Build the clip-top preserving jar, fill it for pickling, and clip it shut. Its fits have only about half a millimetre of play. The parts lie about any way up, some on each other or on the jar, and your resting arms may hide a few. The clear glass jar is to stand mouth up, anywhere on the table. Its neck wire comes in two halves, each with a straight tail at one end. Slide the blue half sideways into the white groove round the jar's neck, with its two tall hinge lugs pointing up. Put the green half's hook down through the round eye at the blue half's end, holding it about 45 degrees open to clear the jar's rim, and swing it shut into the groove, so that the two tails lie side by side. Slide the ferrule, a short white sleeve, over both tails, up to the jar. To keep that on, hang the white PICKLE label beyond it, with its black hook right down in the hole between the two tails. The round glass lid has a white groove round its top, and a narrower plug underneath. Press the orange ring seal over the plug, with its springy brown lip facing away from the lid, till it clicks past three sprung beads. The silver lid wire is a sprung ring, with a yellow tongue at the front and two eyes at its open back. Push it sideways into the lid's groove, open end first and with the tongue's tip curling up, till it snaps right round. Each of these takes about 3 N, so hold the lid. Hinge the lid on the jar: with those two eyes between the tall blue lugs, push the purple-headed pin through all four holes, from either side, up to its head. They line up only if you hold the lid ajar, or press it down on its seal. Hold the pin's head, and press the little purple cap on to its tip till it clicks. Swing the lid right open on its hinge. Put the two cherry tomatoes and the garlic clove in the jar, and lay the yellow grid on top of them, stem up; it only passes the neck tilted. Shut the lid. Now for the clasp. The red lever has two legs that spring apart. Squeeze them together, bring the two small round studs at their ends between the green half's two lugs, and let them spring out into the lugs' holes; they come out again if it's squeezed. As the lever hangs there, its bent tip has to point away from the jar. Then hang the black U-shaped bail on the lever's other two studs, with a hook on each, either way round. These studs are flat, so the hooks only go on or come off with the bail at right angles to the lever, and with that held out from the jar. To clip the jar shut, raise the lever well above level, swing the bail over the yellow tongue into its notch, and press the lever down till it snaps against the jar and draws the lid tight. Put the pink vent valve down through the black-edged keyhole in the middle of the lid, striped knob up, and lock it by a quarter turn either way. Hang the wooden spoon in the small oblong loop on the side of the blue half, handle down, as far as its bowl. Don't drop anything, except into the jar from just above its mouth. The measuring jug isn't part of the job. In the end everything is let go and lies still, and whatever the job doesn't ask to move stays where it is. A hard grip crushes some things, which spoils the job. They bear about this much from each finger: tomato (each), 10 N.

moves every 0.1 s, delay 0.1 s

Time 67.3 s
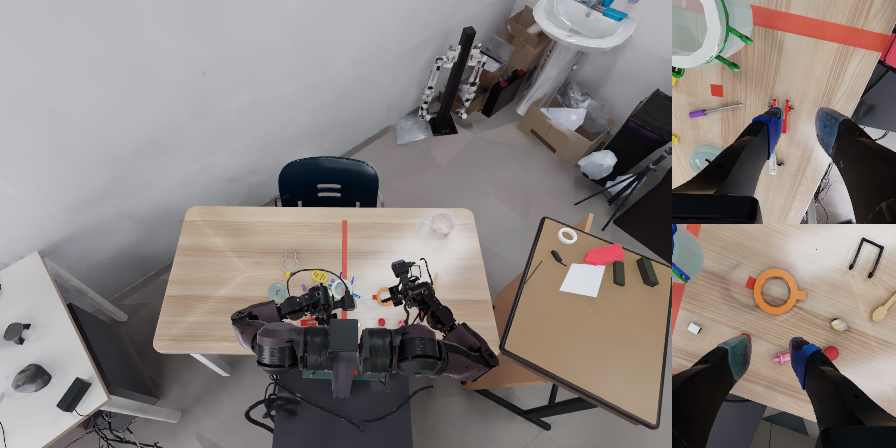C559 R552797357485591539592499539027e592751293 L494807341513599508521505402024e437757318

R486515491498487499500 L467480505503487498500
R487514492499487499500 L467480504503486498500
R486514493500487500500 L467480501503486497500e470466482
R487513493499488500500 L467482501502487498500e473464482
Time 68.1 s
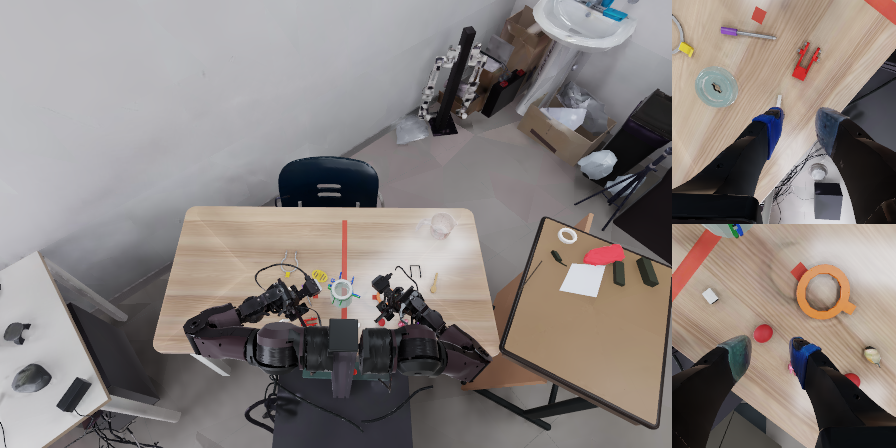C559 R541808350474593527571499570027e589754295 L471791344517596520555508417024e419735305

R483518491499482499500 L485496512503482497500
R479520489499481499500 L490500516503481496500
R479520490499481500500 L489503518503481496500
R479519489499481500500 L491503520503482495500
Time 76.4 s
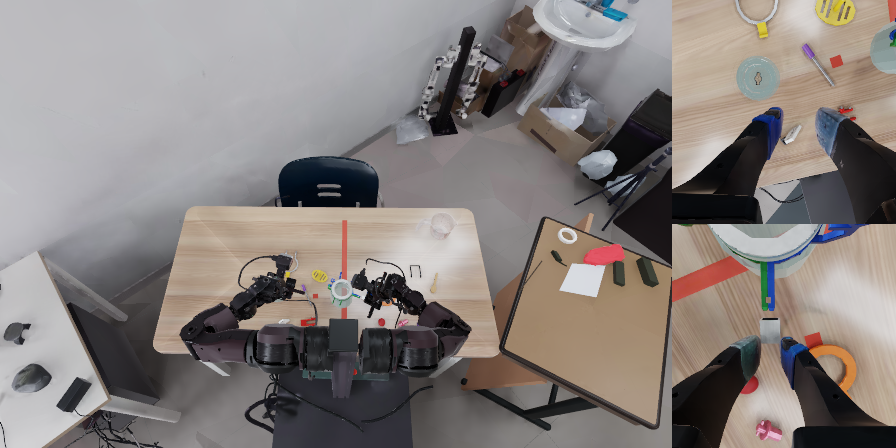C559 R528818359465593514537501593013e582757312 L462792362511590541596501472024e418736303

hold
hold
hold
hold
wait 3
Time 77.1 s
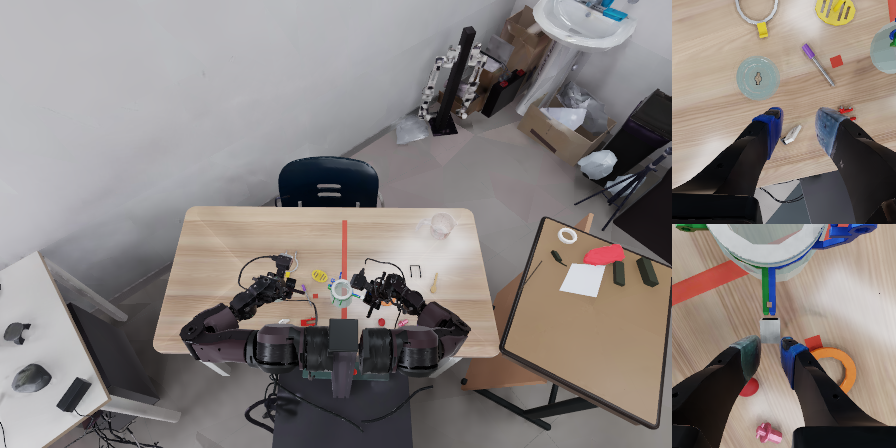C559 R528818359465593514538500593013e581758313 L462792362511590541596501472024e418736303

hold
R498500501
R496500502
R494500503501500501490
R495501503501500502490
R496500502
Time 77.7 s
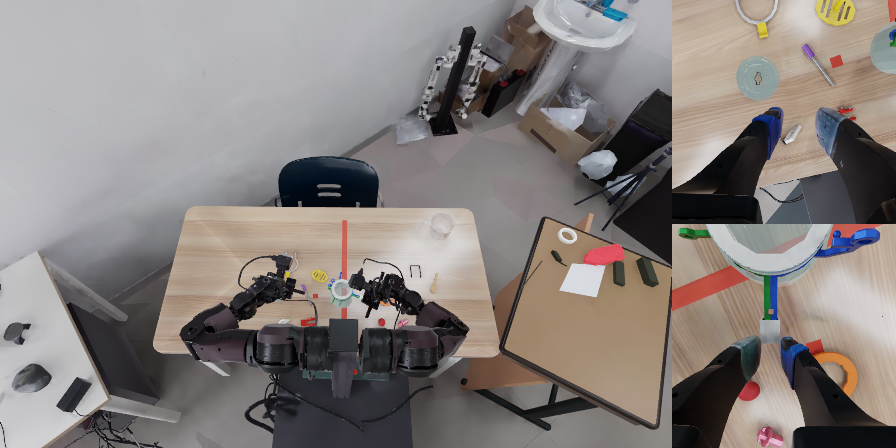C559 R526818359464592514538500593013e581758313 L462792362511590541596501472024e418736303

hold
hold
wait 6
R496500502
R492500503501501500490
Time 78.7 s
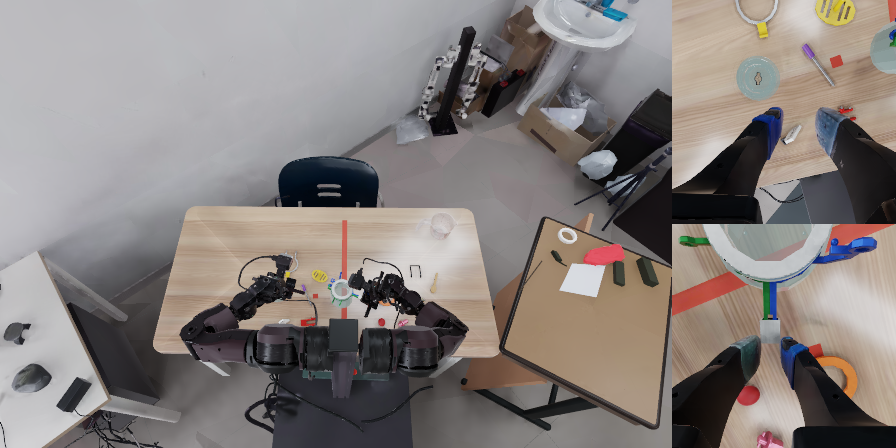C559 R525818360463592514538501593013e580759313 L462792362511590541596501472024e418736303

R494499503
R493499502
R492499502
R490499503
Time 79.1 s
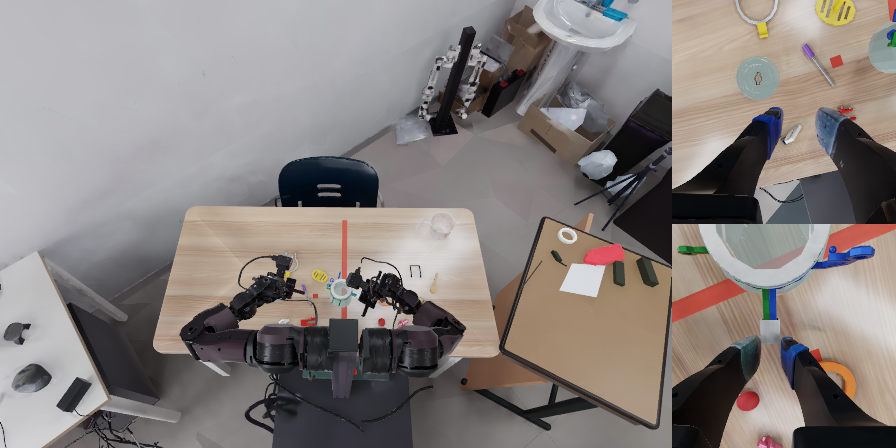C559 R523818361464592516539500592013e579759314 L462792362511590541596501472024e418736303

R492499503
R493499502
R493499502
R493499502
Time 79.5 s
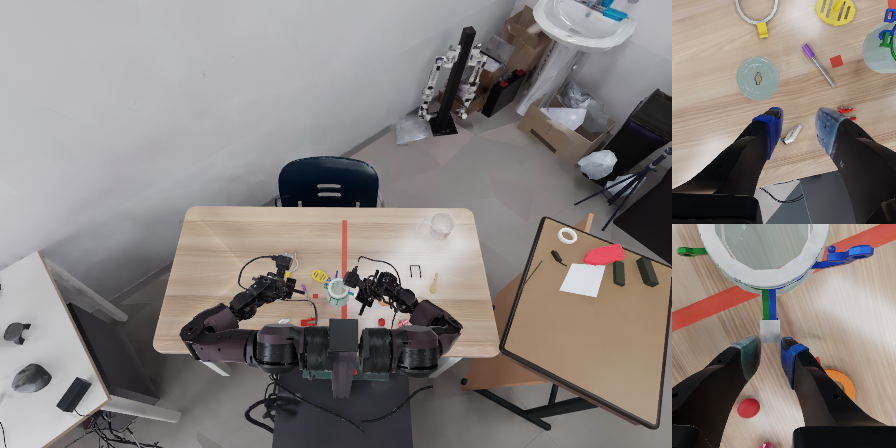C559 R521818362464592515539500592013e577760315 L462792362511590541596501472024e418736303

R494499501
R497499501
R498499500
R498500500
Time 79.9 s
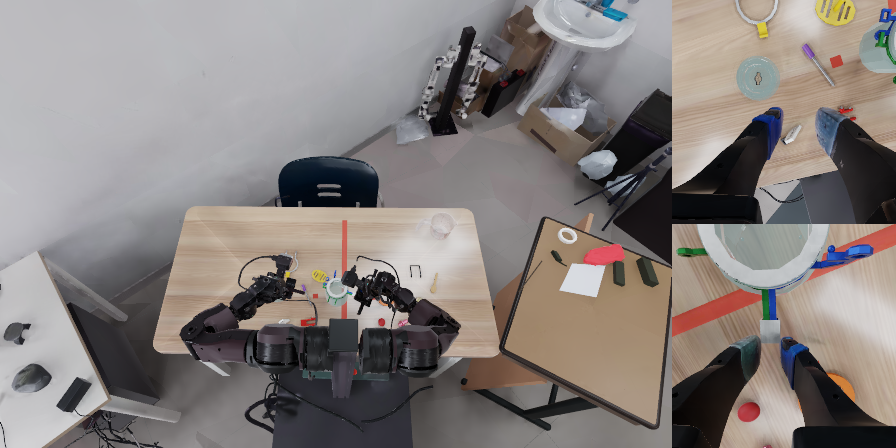C559 R520818362464592516538500592013e576760316 L462792362511590541596501472024e418736303

R498500500
R498499500
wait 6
R496500502500499499490
R493500503500498499490
R491499503500497500490
R494500503
R495500504
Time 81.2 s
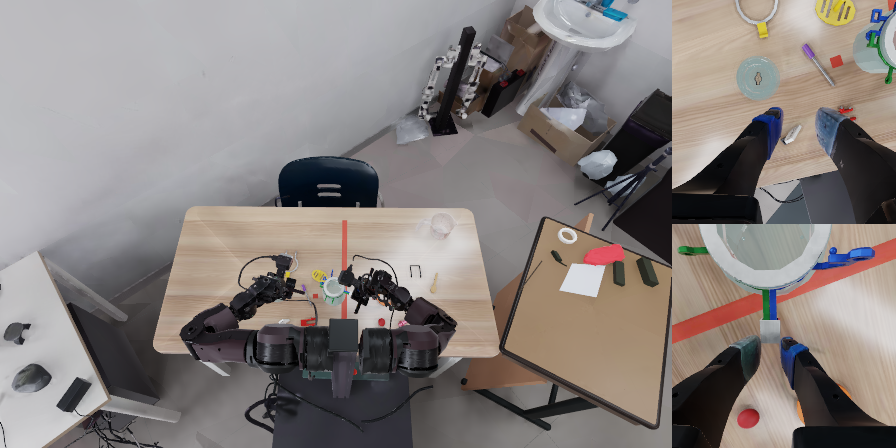C559 R517818363464592515536500593013e574761317 L462792362511590541596501472024e418736303

R495499503
R496499502
R497499502
R498500502
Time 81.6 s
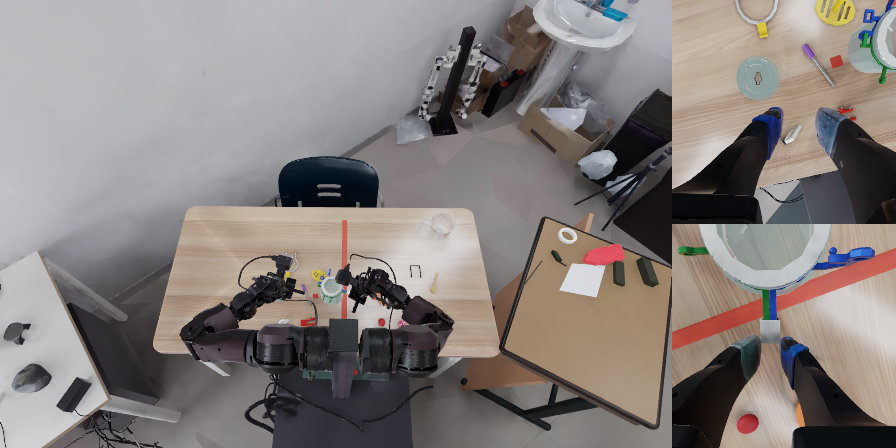C559 R515818364464592514536500593013e572761318 L462792362511590541596501472024e418736303

hold
hold
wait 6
R497500502500499499490
R493500503
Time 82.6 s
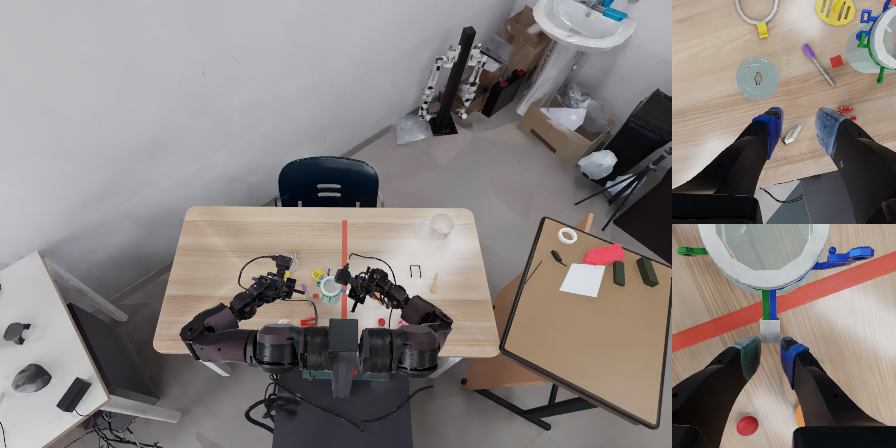C559 R515818364464592514536499593013e571761319 L462792362511590541596501472024e418736303

R491499502500498499490
R491500501
R495500501
R496500500
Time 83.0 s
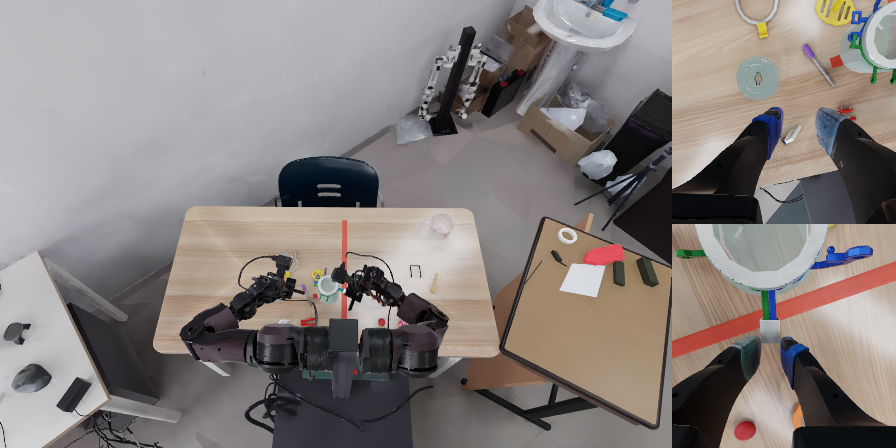C559 R512818365465592514535499594013e569762321 L462792362511590541596501472024e418736303

R496500500
R494500500
R494500501
R496500500
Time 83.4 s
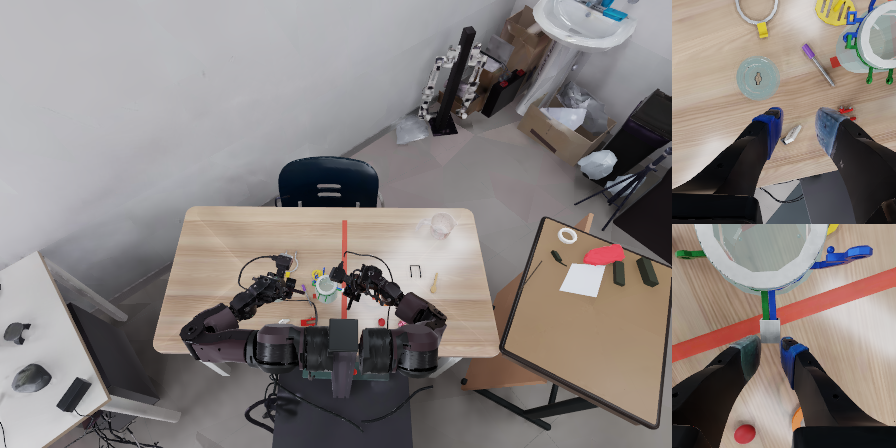C559 R511818366465593514534499594013e568762321 L462792362511590541596501472024e418736303

R498500499
hold
hold
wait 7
R500500500500497496508
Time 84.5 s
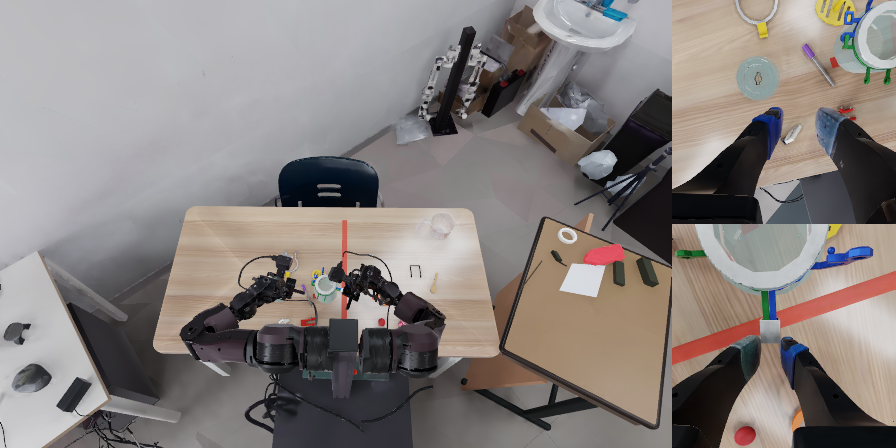C559 R510818366465593514534499594013e567762322 L462792362511590541596501472024e418736303

R500500501499495492500
R498499503500496494500
R499499504
R500500503
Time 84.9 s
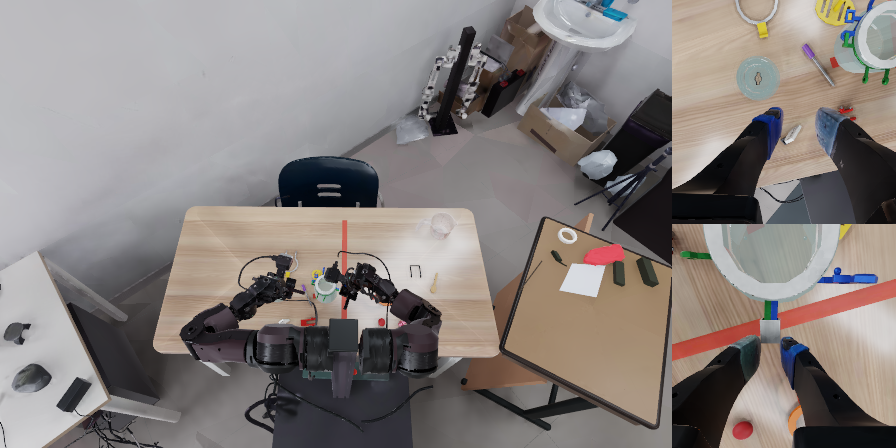C559 R509818366469595511530498596014e565762324 L462792362511590541596501472024e418736303

R499500503
R500500503
R501500502
R502500502
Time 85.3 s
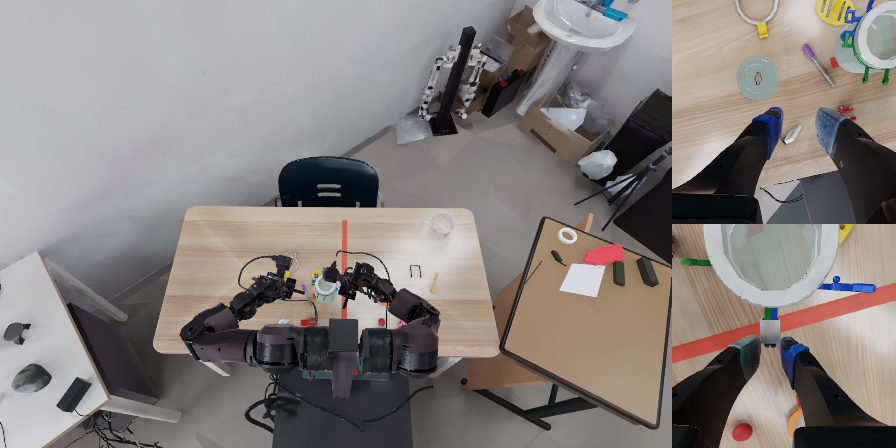C559 R508818366470595512529498596014e564762325 L462792362511590541596501472024e418736303

R502500501
R503500502
R502500502
R502500501
R502500501
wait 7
R498500501
R495500502
R494500502
R493501501
R495501500
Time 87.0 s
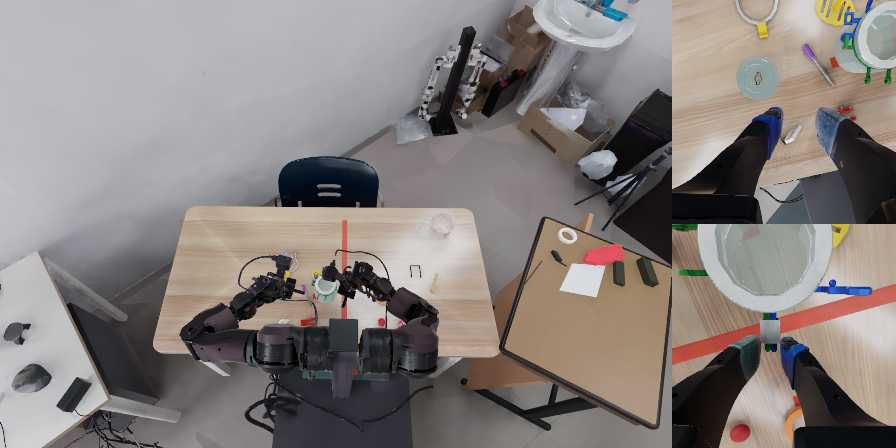C559 R507818367471595512529497596014e563761325 L462792362511590541596501472024e418736303

R497500500
hold
R498500499
R498501499
R498500499
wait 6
R498500500500500501490
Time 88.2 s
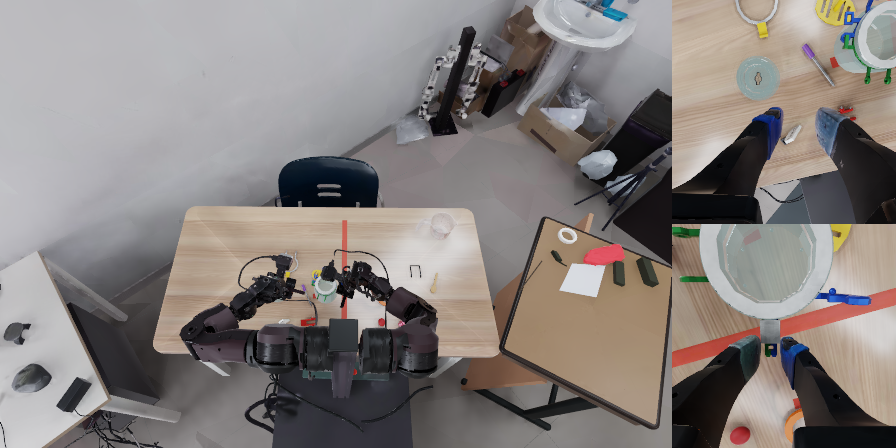C559 R506818367471595512529497596014e562762325 L462792362511590541596501472024e418736303

R497500501
R498500500
hold
R499500500500500500514
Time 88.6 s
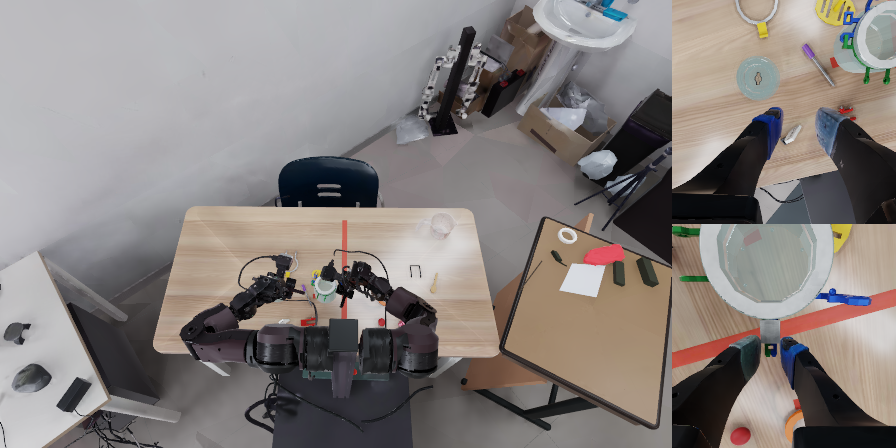C559 R506818367471595512529497596014e562762326 L462792362511590541596501472024e418736303

R499500500500500500512
R499500500500500500508
hold
hold
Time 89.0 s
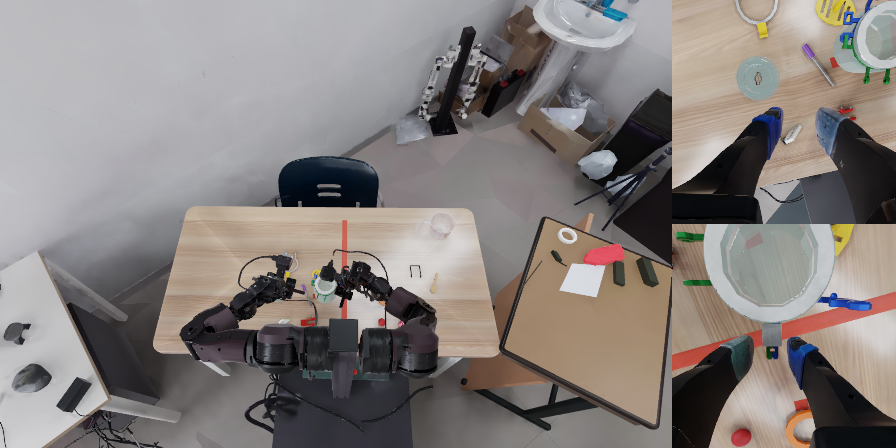C559 R506818367470595512529497596024e562762326 L462792362511590541596501472024e419736303

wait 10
R502494500 L511511500507502498540
R503489499 L521522499513504495540
R502490499 L518520493506503496540
R507483499 L518522491506503496534
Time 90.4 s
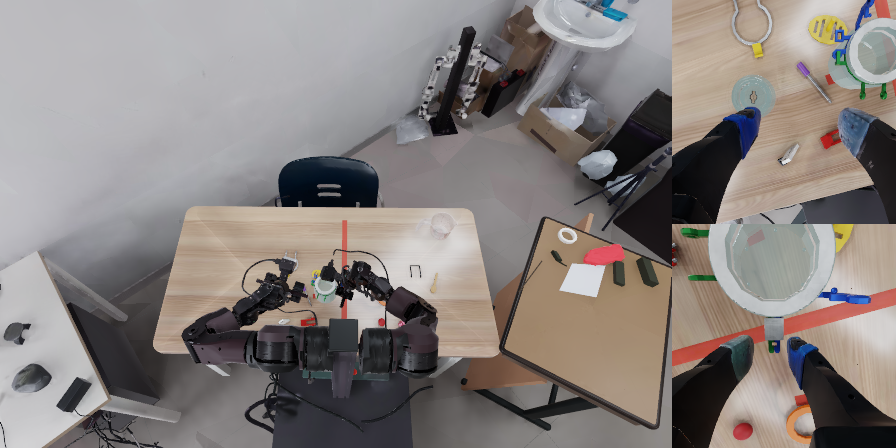C559 R506816367471595512529497596024e563761326 L467797362516585550595500469069e419739302

R512475497 L522523498513503495521
R509481500 L517521493507502496508
R514486500501508502500 L518522492507502496500
R521487496501515502500 L521523499513503495500
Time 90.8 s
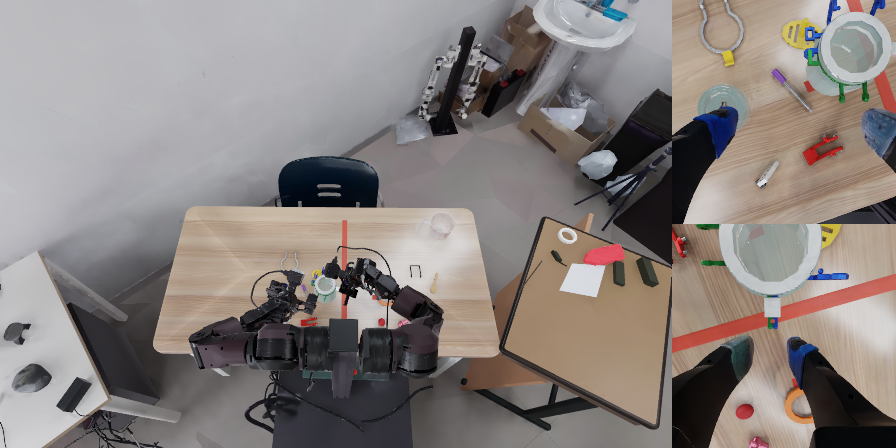C559 R510808367470595513533497594024e567760324 L473803363523574564594502465090e422745300

R517492496500511501500 L517521494506503496500
R518494494500510501500 L518521493507503495500
R523492494500515503500 L522522499514504494500e519527488
R520495495500510501500 L517520494507502496500e516521489
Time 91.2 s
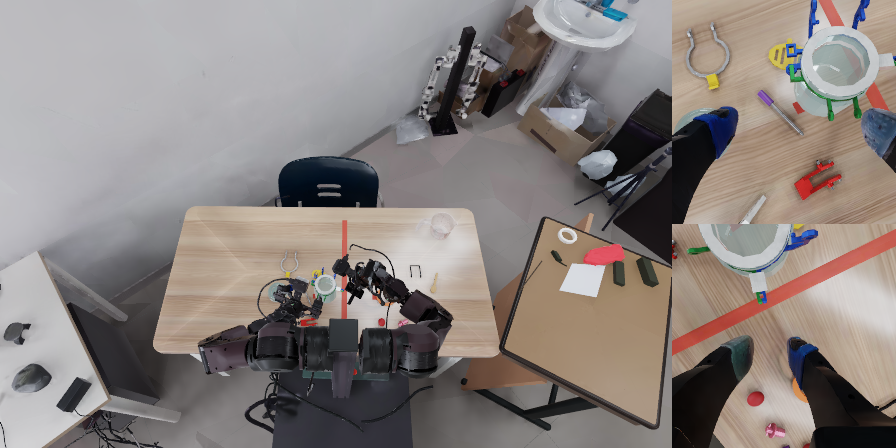C559 R518805366471594521551497586024e573759320 L480811363531560573592502460090e426752297

R521495495500511501500 L519522492507501496500
R523492494501515502500 L523521499514503495500
R520495496500510501500 L517520496507503496500
R519495494500510501500 L509509495
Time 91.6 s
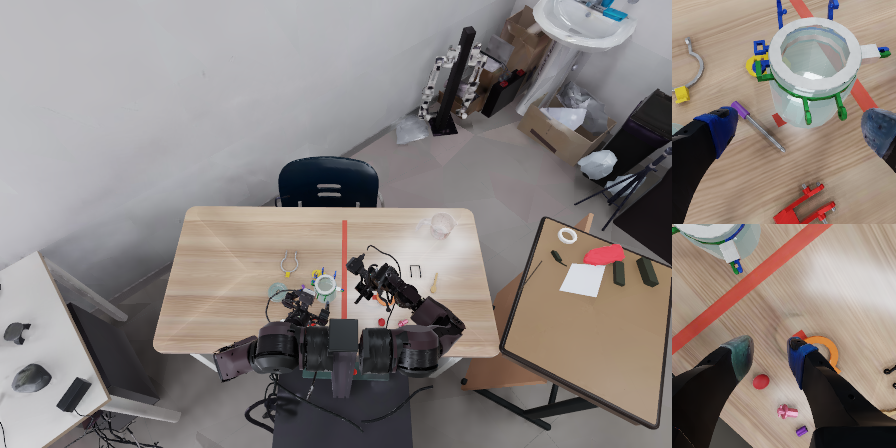C559 R527803365475593526564496577024e580758314 L487819360536551578590501457090e432759294

R523491494501515502500 L502499501
R531490494501518502500
R531490494501518502500
R531491493501518502500
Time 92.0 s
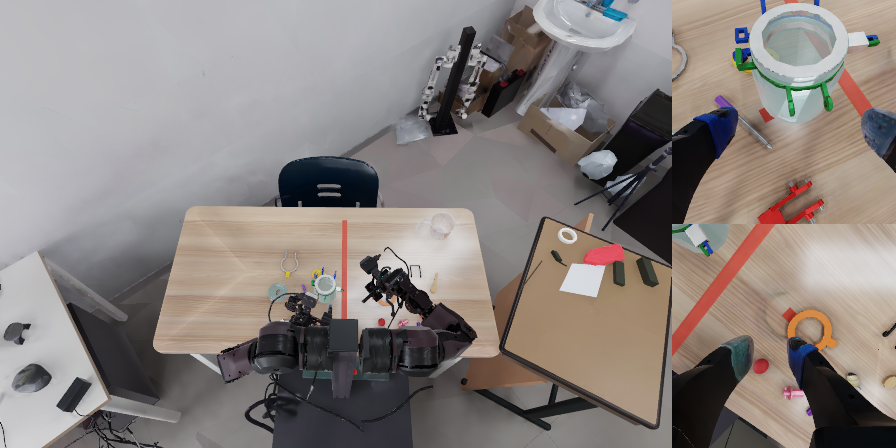C559 R537799363479592532580497560024e586755308 L488819360537550578590501457090e434761294

R531491493501517502500
R529491493500516501500
R524492495500514501500
R518493495501510501500
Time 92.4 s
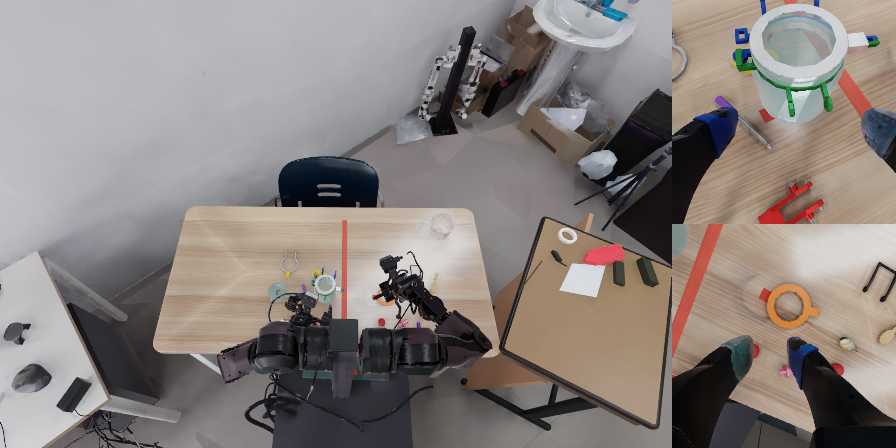C559 R548795362485591538592499540024e591751302 L488819360537550578590501457090e434761294

R511496496501505500500
R509497496500505500500
R508497497500505501500
R509497498500505501500
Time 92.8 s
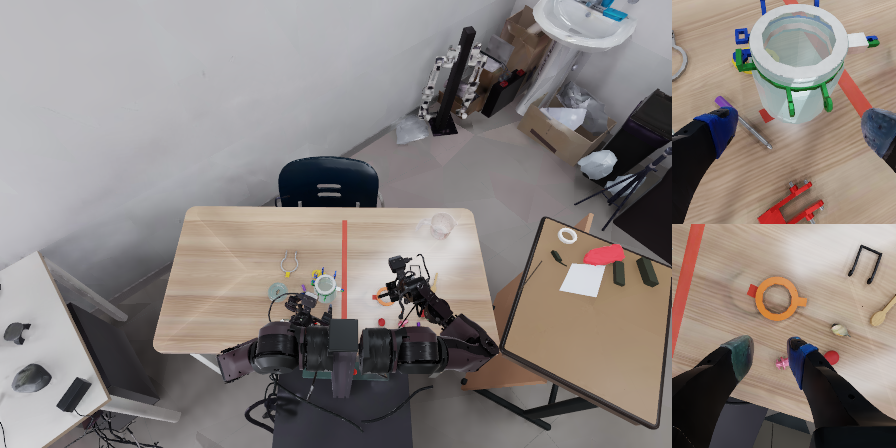C559 R552794361488591540595499532024e594748299 L488819360537550578590501457090e434761294

R508497497500504501500
R507497497500504500500
R507497497500504500500
R507498498500504501500
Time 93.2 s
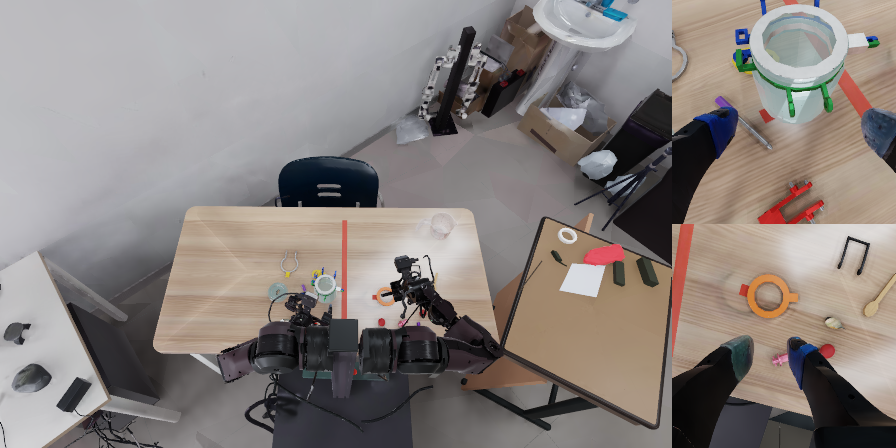C559 R555793360490591540597499525024e595746297 L488819360537550578590501457090e434761294

R505498498
R502499498
hold
hold
